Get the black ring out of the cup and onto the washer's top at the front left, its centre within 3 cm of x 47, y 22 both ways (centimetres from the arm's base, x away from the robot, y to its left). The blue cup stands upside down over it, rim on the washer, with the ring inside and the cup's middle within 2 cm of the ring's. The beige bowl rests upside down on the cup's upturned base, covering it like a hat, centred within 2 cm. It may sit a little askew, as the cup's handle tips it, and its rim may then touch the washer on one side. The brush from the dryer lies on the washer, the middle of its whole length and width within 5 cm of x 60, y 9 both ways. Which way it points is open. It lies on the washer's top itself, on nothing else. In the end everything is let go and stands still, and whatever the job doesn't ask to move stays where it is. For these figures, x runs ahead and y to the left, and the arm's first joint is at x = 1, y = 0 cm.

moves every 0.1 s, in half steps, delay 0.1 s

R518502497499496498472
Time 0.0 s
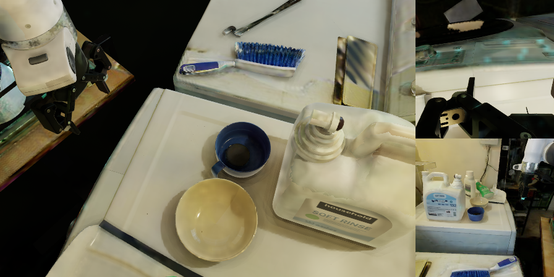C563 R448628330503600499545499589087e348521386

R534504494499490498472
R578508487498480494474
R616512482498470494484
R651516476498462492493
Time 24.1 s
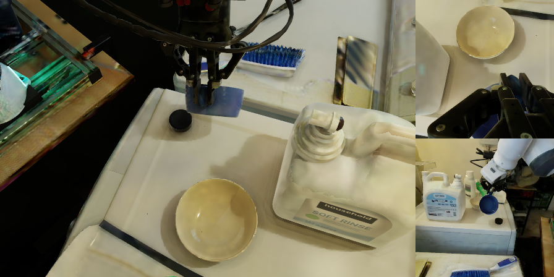C563 R498612327499573432402514517017e386522372

R453504524393460513490
R456518528394460509490
R460540528396462502490
R465554529397462497490
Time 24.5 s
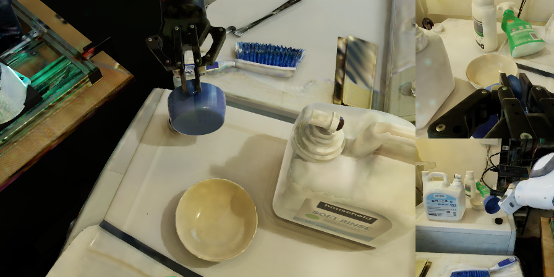C563 R492612332516520403401507486017e392524376

R474564526417468495490
R482570522438474495490
R488564522468486497490
R488552522487494500490
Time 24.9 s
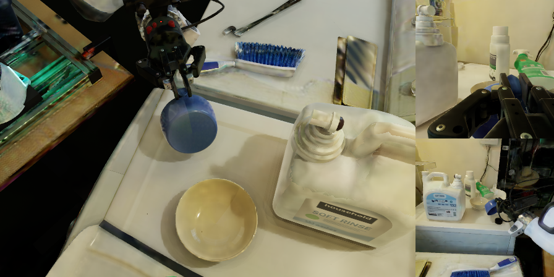C563 R489623335531484406405500469017e407531377

R485538534503498503490
R484532544514500504490
R479546554525502507490
R470558561530504510490
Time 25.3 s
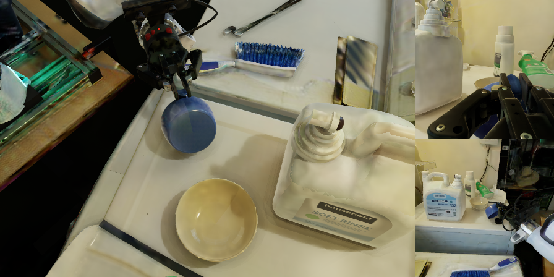C563 R489626340533484407406500467017e412534378

R468568560537504512490
R467576556539504513490
R466580548540504515490
R466582541538506516490
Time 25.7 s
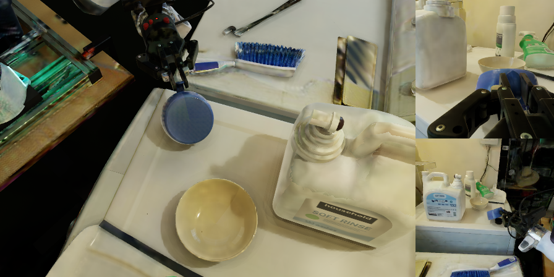C563 R486634350534499406406501466017e411533380

R468580533536506514490
R470580526536506514490
R474572518531506514490
R474562512528506510490
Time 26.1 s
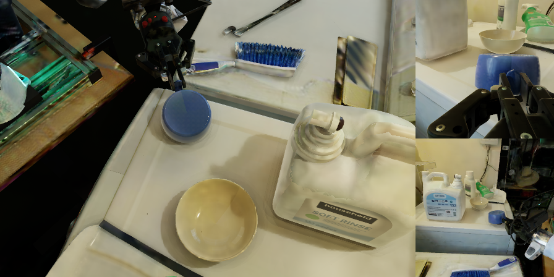C563 R485642355534512407406501466017e410533380

R476550505524506510490
R477540501519506507490
R479530498514508506490
R478524496512508505490
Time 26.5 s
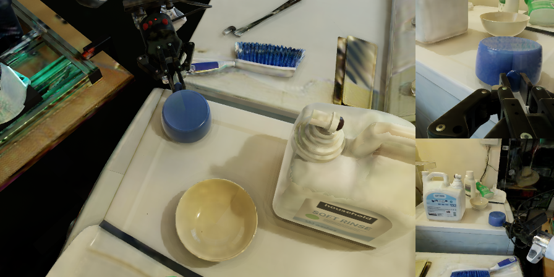C563 R485647357534519408406501466017e410533380

R478522496512508505490
R478520496510508505490
R478520496510508505490
R478520496510508505490
R482516495507506504490
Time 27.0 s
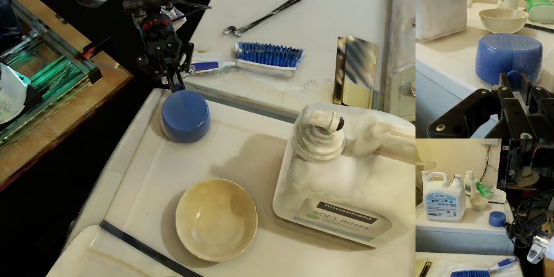C563 R483649357532522408406500467017e410533379

R486508496505504503490
R493504496
R495498497
R498496499
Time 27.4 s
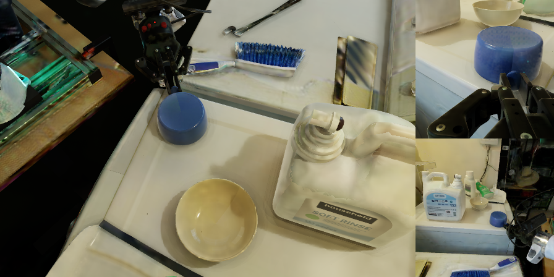C563 R482650356530525408405500469017e410533379

R498496499
R498496499
R498496499498498501519
R498496499498498501519
R500496500498498501518
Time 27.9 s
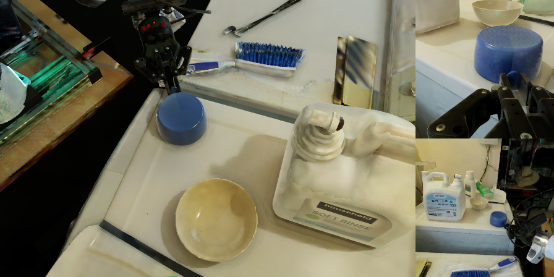C563 R482651356530525408405500469024e410533379

R502492499498498499511
R504490501
R506488500
R504490501
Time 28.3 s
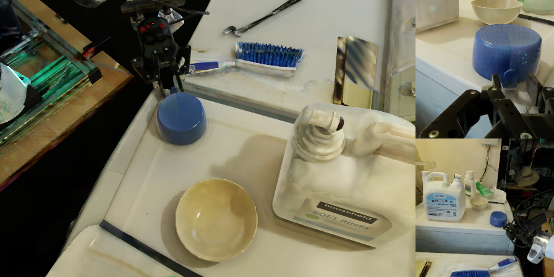C563 R481651356530525408405500469035e410533379

R504492501
R502496501
hold
hold
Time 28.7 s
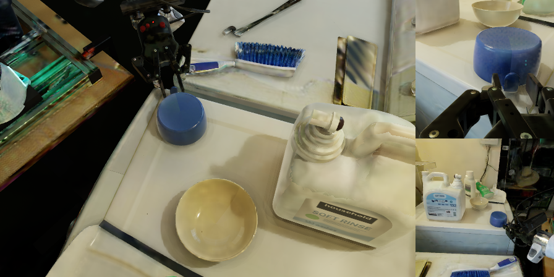C563 R481650356530525408405500469035e408532379

hold
R503484503500500500500
R502470508
R501442504513512488500
R498420501527522477500
R497414476549542460500
R500416452563556446500
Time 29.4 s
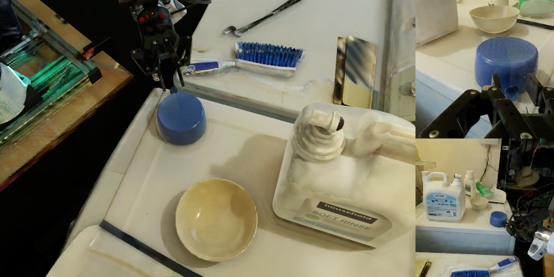C563 R482643357527528408404508474035e402529379

R503432420572570435500
R505448398573578430500
R506466386573584428500
R507480385571588429500
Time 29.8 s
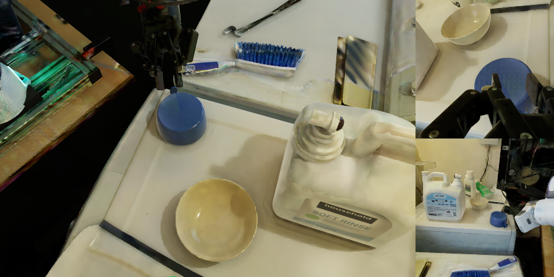C563 R482632345510552415409539513035e386522377

R510492386565594431500
R512498388562598434500
R516502387560600436500
R520504385558602437500
